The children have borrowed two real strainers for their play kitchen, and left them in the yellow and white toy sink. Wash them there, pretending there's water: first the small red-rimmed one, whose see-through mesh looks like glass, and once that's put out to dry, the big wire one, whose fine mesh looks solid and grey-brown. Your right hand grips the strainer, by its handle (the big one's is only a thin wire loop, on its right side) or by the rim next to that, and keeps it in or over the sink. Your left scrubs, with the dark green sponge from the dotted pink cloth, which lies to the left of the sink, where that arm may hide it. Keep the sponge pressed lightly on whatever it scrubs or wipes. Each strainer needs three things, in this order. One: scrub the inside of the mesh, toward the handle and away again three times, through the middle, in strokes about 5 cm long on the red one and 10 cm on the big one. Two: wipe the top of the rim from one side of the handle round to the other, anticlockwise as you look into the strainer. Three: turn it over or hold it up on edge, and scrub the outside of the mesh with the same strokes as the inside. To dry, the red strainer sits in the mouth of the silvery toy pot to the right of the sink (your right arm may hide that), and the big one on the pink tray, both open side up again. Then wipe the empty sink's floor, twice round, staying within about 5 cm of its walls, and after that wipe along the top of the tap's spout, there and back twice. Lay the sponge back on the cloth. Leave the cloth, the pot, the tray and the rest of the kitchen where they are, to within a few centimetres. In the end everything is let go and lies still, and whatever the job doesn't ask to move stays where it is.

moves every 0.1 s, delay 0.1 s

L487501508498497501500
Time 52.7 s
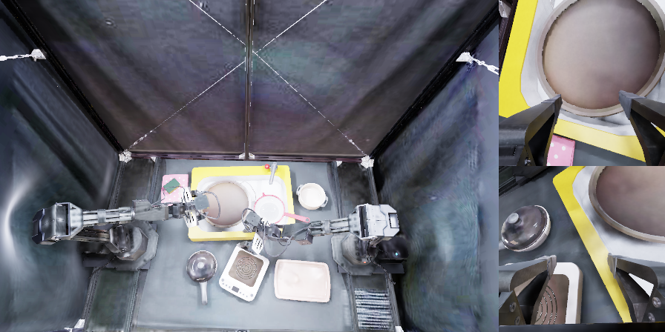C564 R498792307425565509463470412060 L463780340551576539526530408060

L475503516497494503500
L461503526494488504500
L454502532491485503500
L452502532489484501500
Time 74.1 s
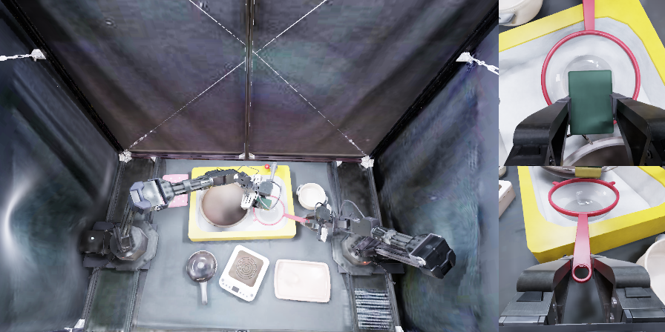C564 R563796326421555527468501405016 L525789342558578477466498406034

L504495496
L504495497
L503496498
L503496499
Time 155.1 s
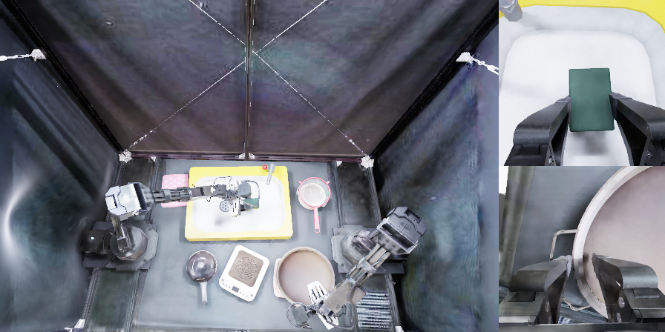C564 R572798246500600501536501407023 L512793345574568503506498400034

R502459492 L504494499
R503463492 L504493498
R503468492 L503495499
R503481497 L504494498
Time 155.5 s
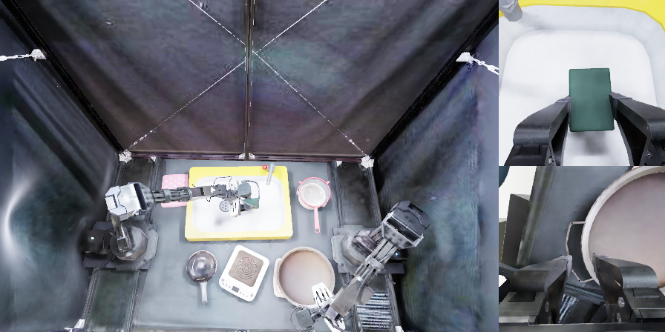C564 R573785244500600501537501407023 L512794345574568503506498400034

R502495502501499499500 L503494499
R500499503 L504494498
R500500503 L504494498
R499501502 L503494499
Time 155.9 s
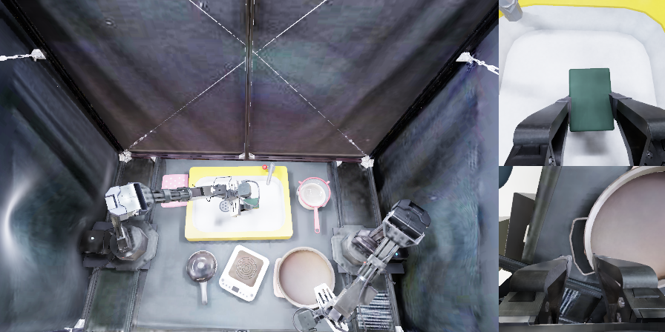C564 R574782243501600501537501407023 L512793345574568503506498400034

R499500502 L504494498
R499500502 L504494499
R499500502 L504493498
R499500502 L504494498
L503494499
R499501502 L504494499
R499500502 L504494498
R499500502 L504494498
R499500502 L504493498
R499500502 L503494499
R499500502 L504493498
R499500502 L509499489500501504490
R499500502 L515505481501501509490
R499500502 L521510471502504513490
R499500502 L521510473504505514490
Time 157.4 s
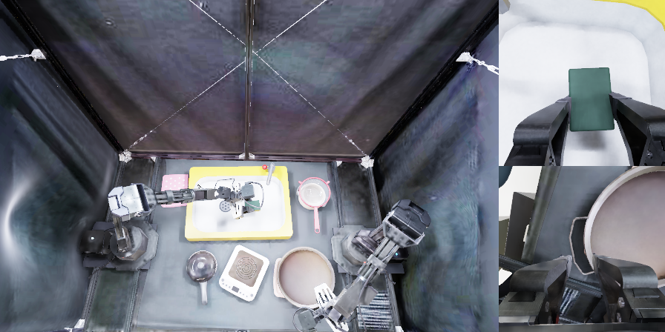C564 R574782243501600502537501407023 L514796341568574503509495401034

L525512474504504515490
L530513473504503515490
L532510477504503511490
L533507483503502506490
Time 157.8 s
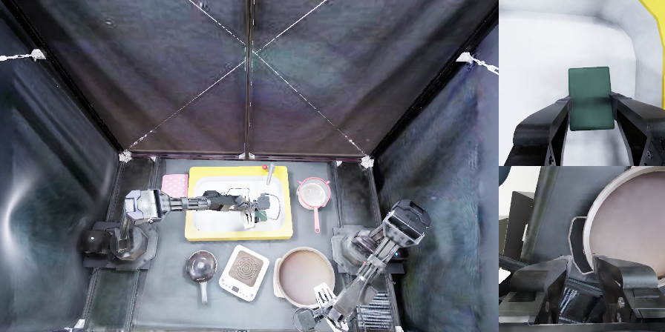C564 R574782244501600502537501407023 L521803332551586503509497400034

L534501495501498501490
L536496502500496497490
L533494518502486496490
L530493531504477495490
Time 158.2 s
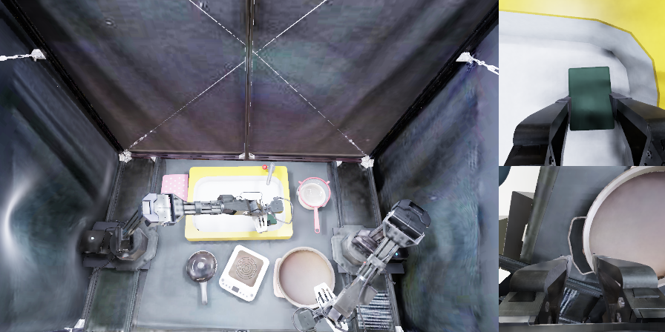C564 R574782244501600502537501407023 L532805331548587506516498401034

L514494559505469493490
L500495583506465491490
L486500591510468488490
L476505592515471485490
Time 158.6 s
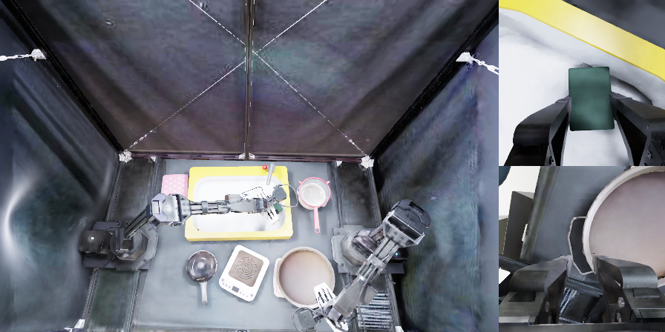C564 R574782244501600502537502407023 L537805346549583527551498414034

L464499566508493496490
L470496536504506503490
L464490526497513509490
L472490517496510507490
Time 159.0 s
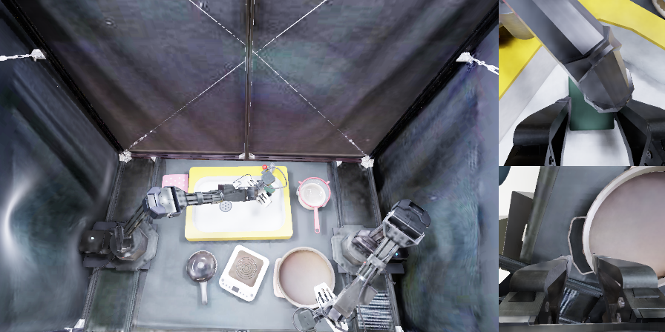C564 R574782244501600502537502407023 L529806365550578538557503418034

L447490510492509507490
L423493502490511509490
L408495500493513506490
L407499499497514500490
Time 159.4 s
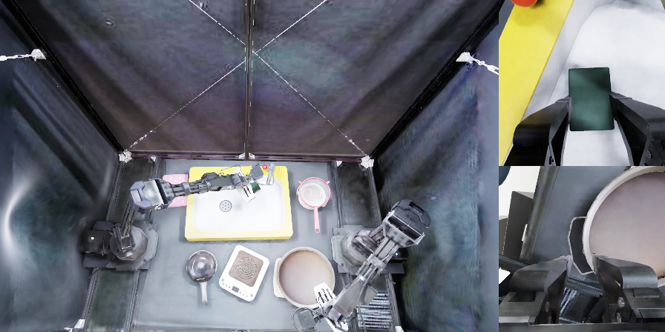C564 R574782244501600502537502407023 L509805368545586523541503409034

L409502496498514499490
L410503495498513500490
L416503487497513504490
L421503481497515507490
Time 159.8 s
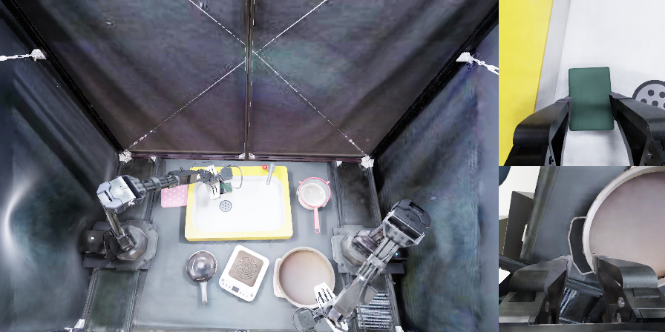C564 R574782244501600502537502407023 L478805367548587512519503402034

L447504453497514508490
L470505430497511507490
L493505414496509503490
L504506409494508501490
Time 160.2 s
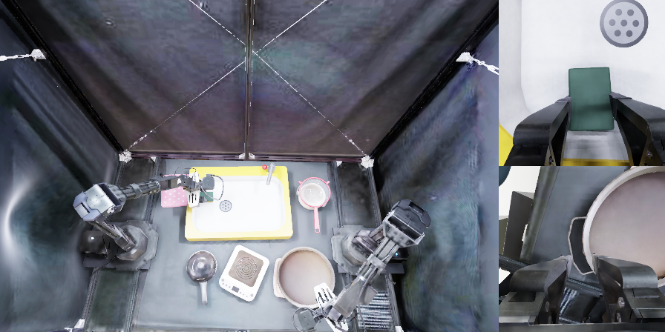C564 R574782244501600502537502407023 L461805353543590504507502400034

L522506423495508498490
L535506436497509497490
L564504465500506496490
L590502488502504495490
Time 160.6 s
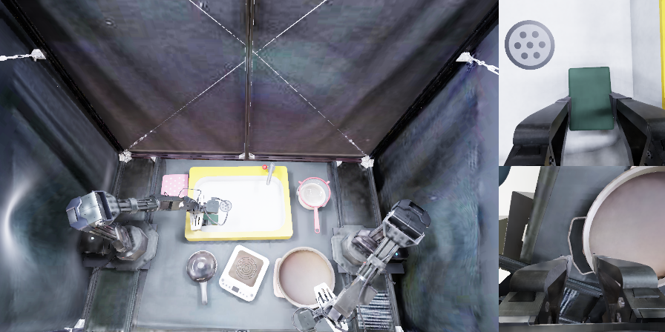C564 R574782244501600502537502407023 L470805330546588497499497400034

L600501500503500497490
L597500502504497499490
L594498501503496499490
L593496500502496499490
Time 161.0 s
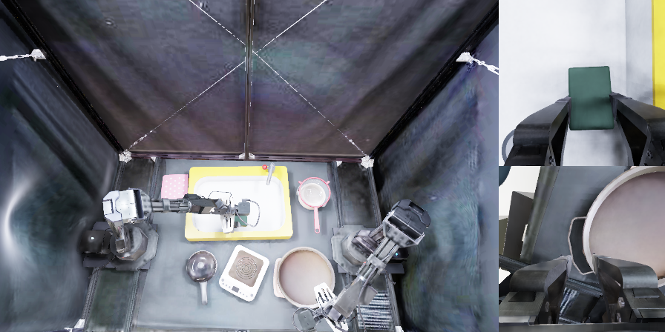C564 R574782244501600502537502407023 L503805329549587500504498400034

L588494502501494498490
L584494504501492498490
L558494519502485497490
L534495530504478497490
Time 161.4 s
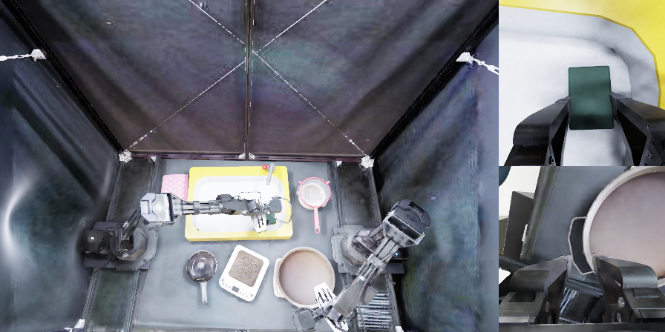C564 R574782244501600502537502407023 L532805331549587506516498401034

L510495559505469494490
L497494583506465491490
L486498592511467487490
L477504593515471485490
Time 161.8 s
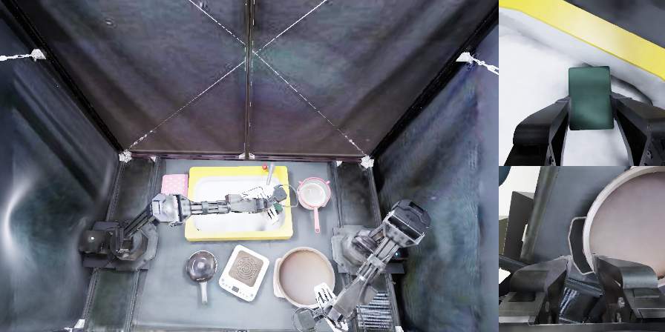C564 R574782244501600502537502407023 L537805346549583527552498414034

L464501565508494496490
L471497533503507503490
L464488524497514509490
L472488517496510507490
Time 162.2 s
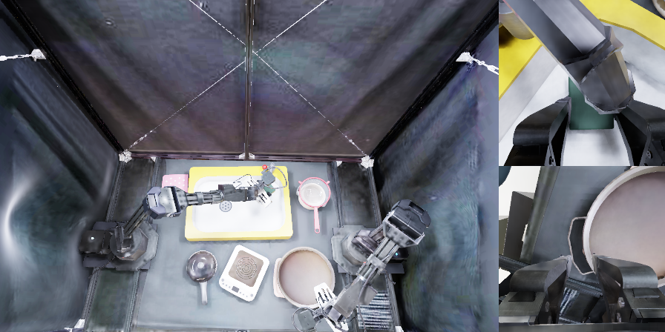C564 R574782244501600502537501407023 L529806365550578538557503418034

L447490510492509507490
L423493503490511509490
L409495500493513505490
L408499498497514500490
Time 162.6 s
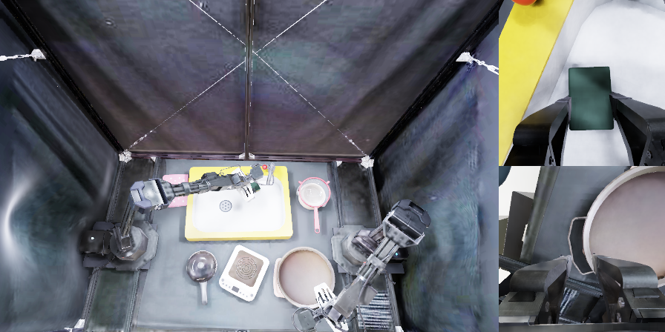C564 R574782244501600502537501407023 L509805368545586523541503409034

L410501496498514499490
L411503495498513500490
L415503487497513504490
L420503480498515507490
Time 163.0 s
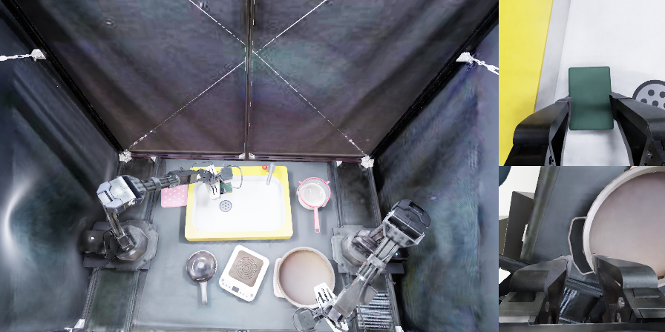C564 R574782244501600502537501407023 L478805367548587512519503402034

L447503453497514507490
L470504431497511506490
L493504415496509504490
L506505410494507501490
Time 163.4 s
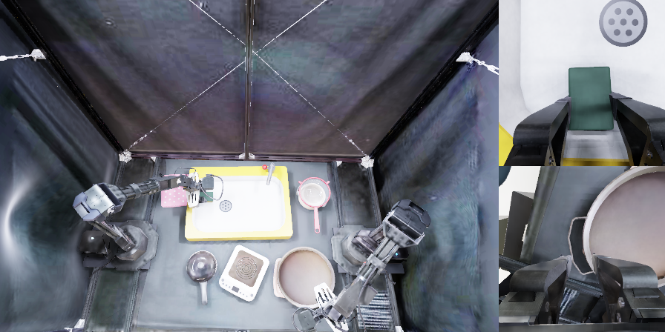C564 R574782244501600502537501407023 L461805353543590504506502400034

L522506423495508498490
L534506437497509496490
L564505466500507496490
L590502489502504495490
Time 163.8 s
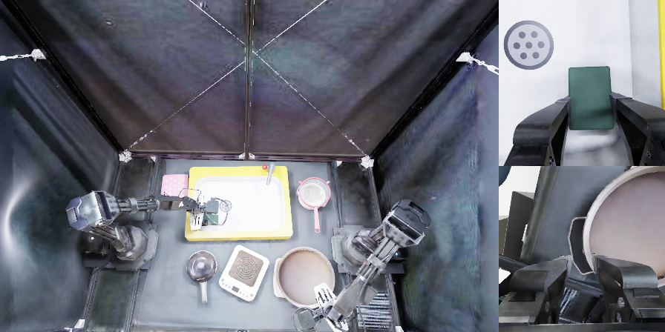C564 R574782244501600502537501407023 L470805329547588497498497400034

L600500501504499497490
L597499502504496499490
L594497501503496499490
L593495500502496499490
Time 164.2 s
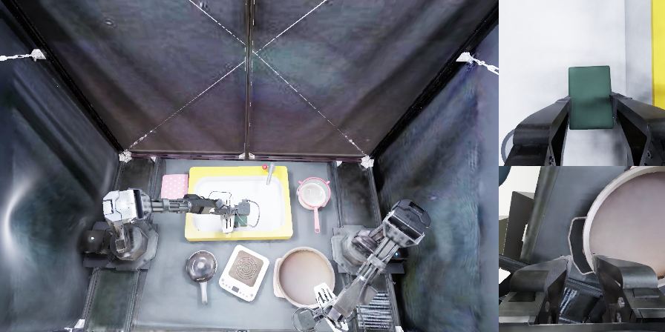C564 R574782244501600502537501407023 L502805329549587500504498400034

L588494504501494498490
L584493505501492498490
L557491517502486497490
L533487527504480497490
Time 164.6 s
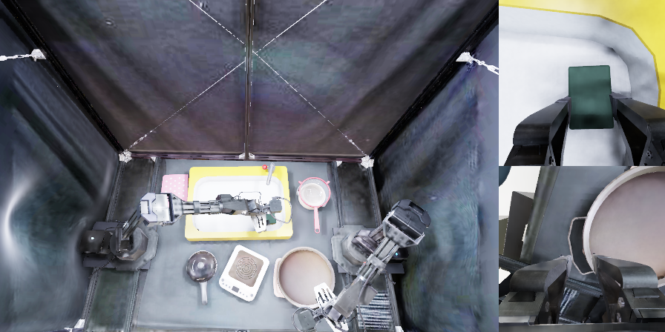C564 R574782244501600502537501407023 L531805331549587506516498401034

L509457539504481496490
L495428549503485494490
L479402539501493490490
L469387523500499486490
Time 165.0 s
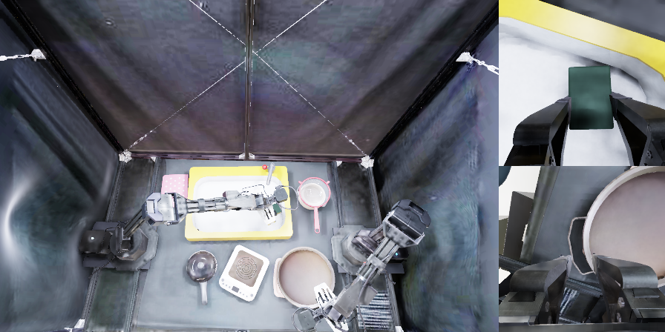C564 R574782244501600502537501407023 L533795342546587517535499406034

L468395512500503483490
L470408510499504482490
L483443511499502485490
L495470515499500488490
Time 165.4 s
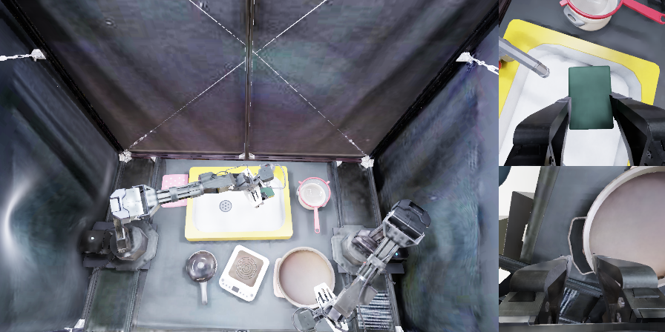C564 R574782244501600502537501407023 L523765347560579513533491406034

L506503507500501494490
L511520502501501498490
L509518500
L504507500
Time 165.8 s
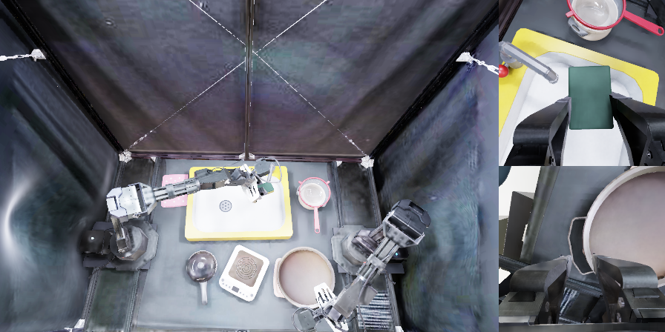C564 R574782244501600502537501407023 L524767351564576512532488406034

L503497498
L502495498
L502496498
L502495497
L503495497
L503493497
L503495497
L503495497
L503495498
L502494498
L502494498
L502495498
L502495498
L509491517
L516486536502502497490
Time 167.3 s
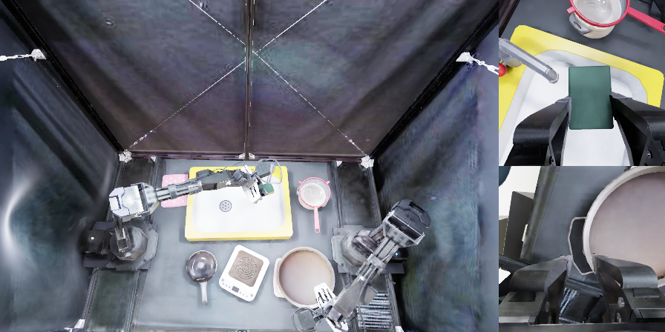C564 R574782244501600502537502407023 L525768351564576512532488406034

L514491544502500497490
L509495545501498497490
L507503530501499497490
L505509518
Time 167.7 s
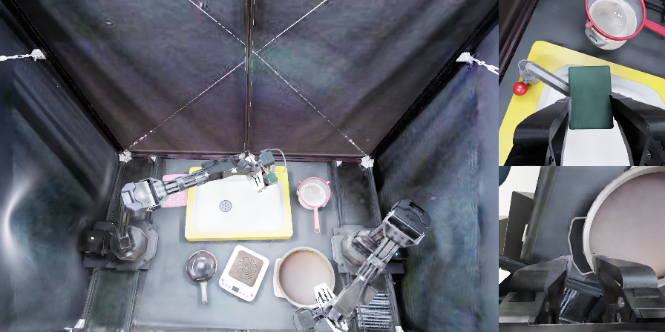C564 R574782244501600502537502407023 L529770363565575512531489406034

L503510508501500498490
L500511504501500499490
L502502513
L506493523501500499490
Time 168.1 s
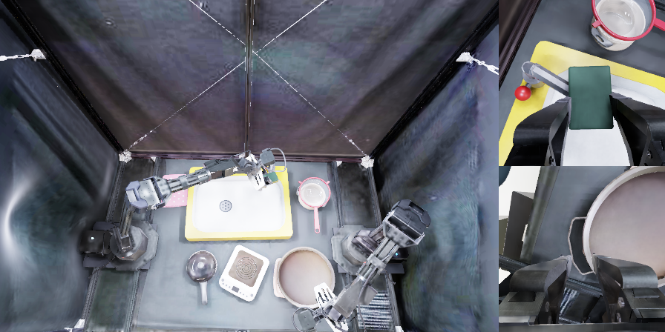C564 R574782244501600502537502407023 L531774365565575512530488405034

L508491538
L509492549
L507492551
L507491547502499498490
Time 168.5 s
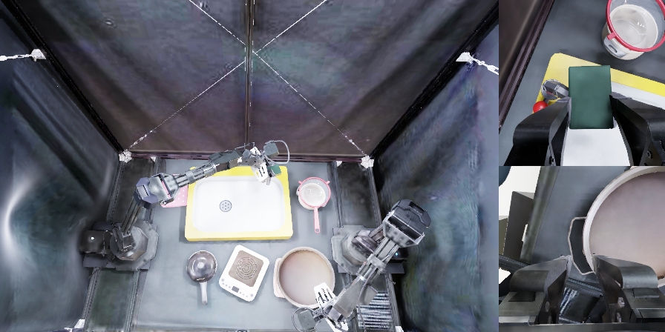C564 R574782244501600502537502407023 L535774375565575511530488405034

L503490535502499498490
L497492529503498498490
L493491506
L493488482502500499490
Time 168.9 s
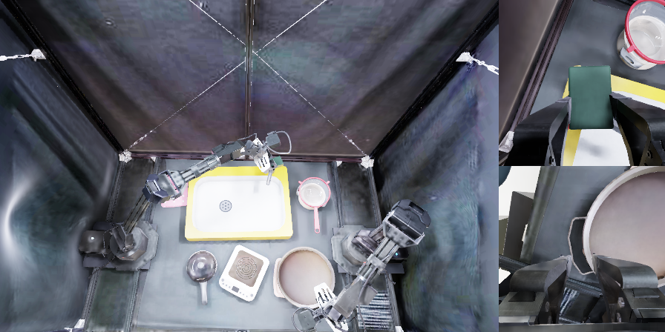C564 R574782244501600502537501407023 L536774384566575512530488405034

L492487463
L492488450
L494490447
L495494447
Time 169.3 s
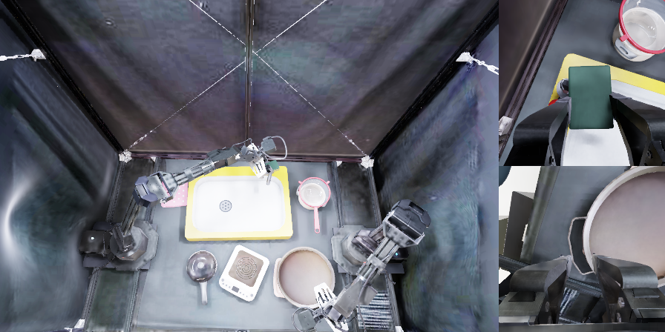C564 R574782244501600502537501407023 L532773376565574514532489406034

L497493462
L497490479
L502492504
L506494521500500499490
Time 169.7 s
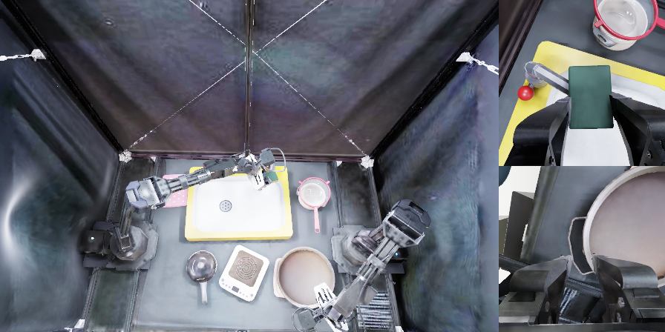C564 R574782244501600502537501407023 L530774366565575513530489405034

L510492538
L510492549
L508492551
L507491547
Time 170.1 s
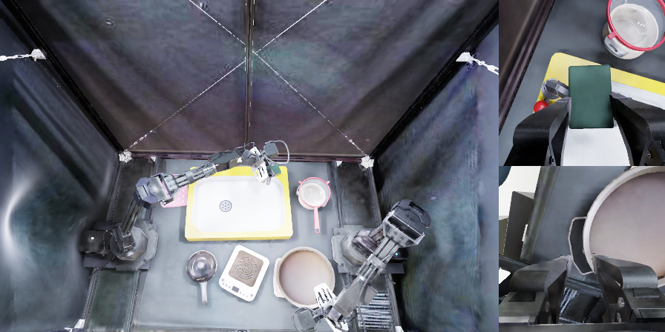C564 R574782244501600502537501407023 L534774375565575511530488405034

L504490534502499498490
L498491529503498498490
L494491505502499498490
L494488480
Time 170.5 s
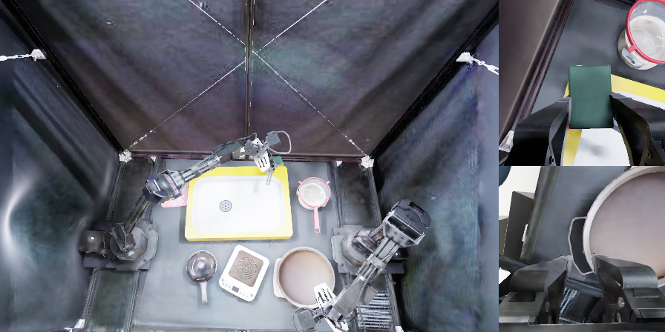C564 R574782244501600502537501407023 L536774384565575512530488405034

L492487462
L492488450
L494490446
L495494447
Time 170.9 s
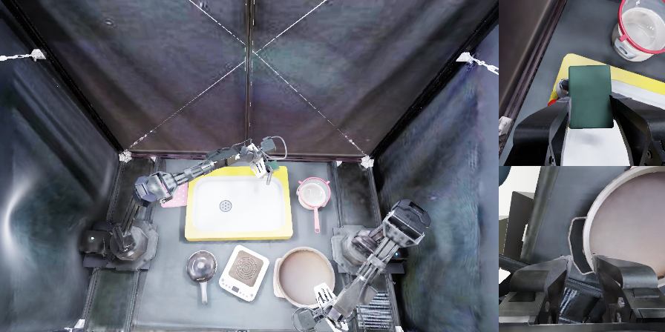C564 R574782244501600502537501407023 L532773376566574513532489406034

L497489464
L497486479
L496472496
L493456510502500497490
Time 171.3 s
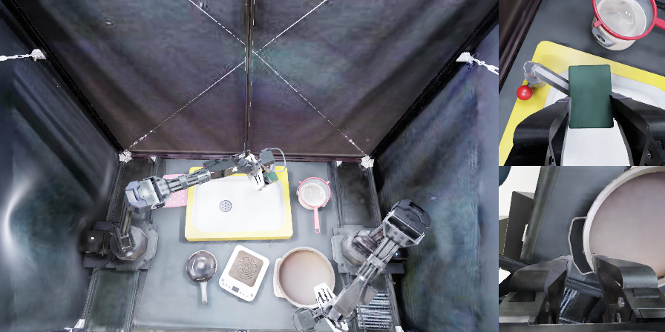C564 R574782244501600502537501407023 L530773365565575512530489405034

L465463510501499498490
L437475508501497500490
L420488506501496502490
L418495503501496503490
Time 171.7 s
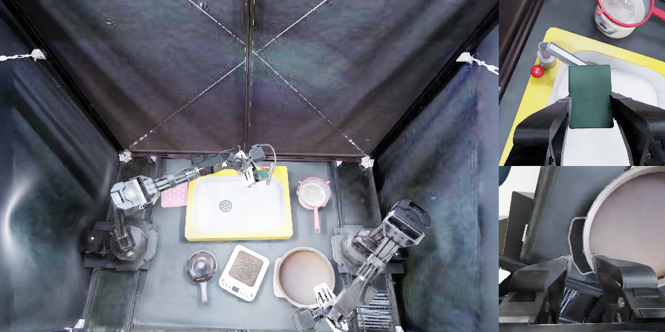C564 R574782244501600502537501407023 L516768366563577512531489406034

L420499501501495503490
L422500501501494503490
L422502501502493502490
L422503501502492502490
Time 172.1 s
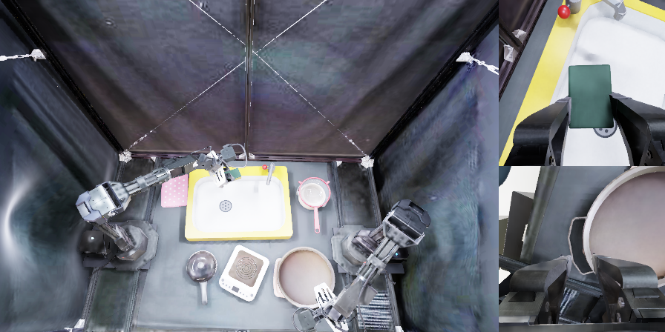C564 R574782244501600502537501407023 L488769367558580515537491407034

L423506501503490501490
L423507501503489500490
L424510500503488500490
L423514501503487499490
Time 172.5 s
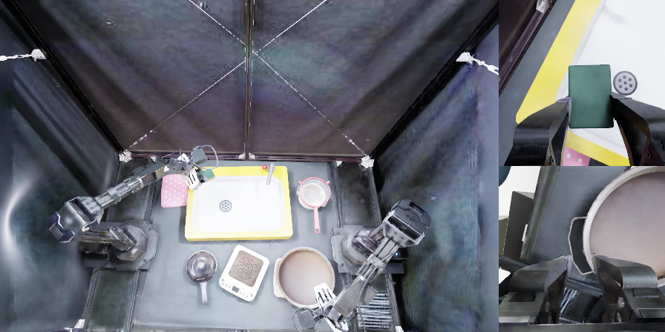C564 R574782244501600502537501407023 L460771367555580524547495412034

L425521500504486499490
L427526501504484498490
L436537500503484497490
L445546499503485497490
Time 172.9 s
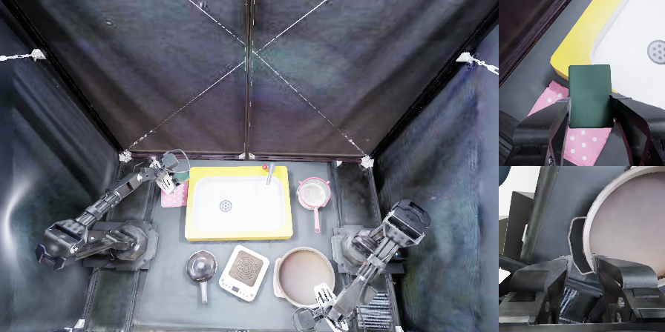C564 R574782244501600502537501407023 L434778368551577538560499420034

L465553497500490499490
L482554498497494501490
L493543496495497501490
L495530496495497502490
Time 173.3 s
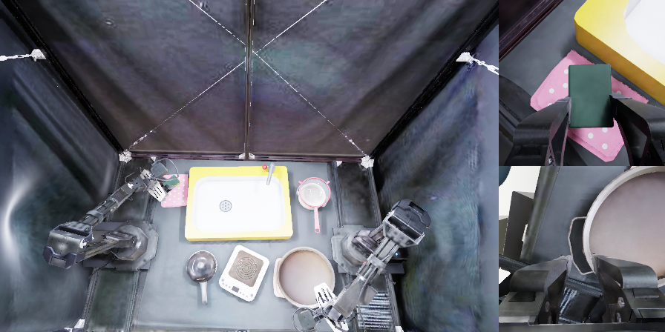C564 R574782244501600502537501407023 L423794368548576544566502425034

L497515498497498501490
L499506499
L500504498
L500503498
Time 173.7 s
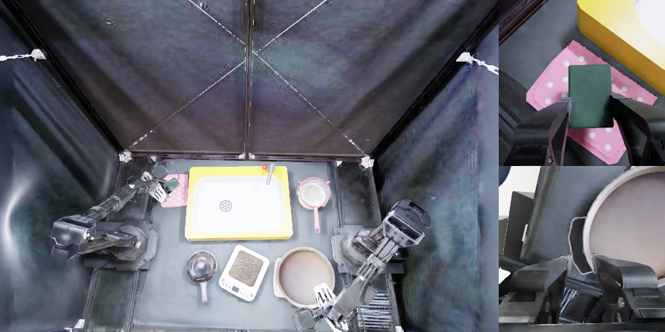C564 R574782244501600502537501407023 L423798369547577544567501426034

L500504498
L501504498
L501504498
L501504498
L501503498
L500503498
L501503498
L501504498
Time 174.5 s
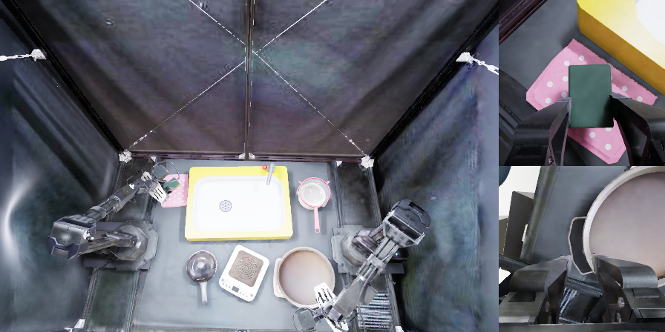C564 R574782244501600502537501407023 L422798368546577544567501426034

L501504498
L501504498
L501503499
L501503498
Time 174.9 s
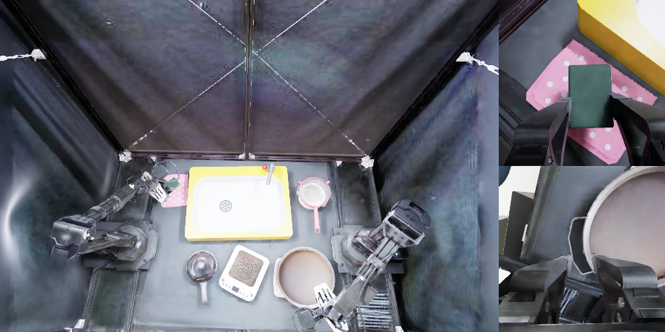C564 R574782244501600502537501407023 L423798368546577544568501426034

L500503498
L499510498
L497517498
L497525495497500500490
L497528495496499500490
L498523495496499499490
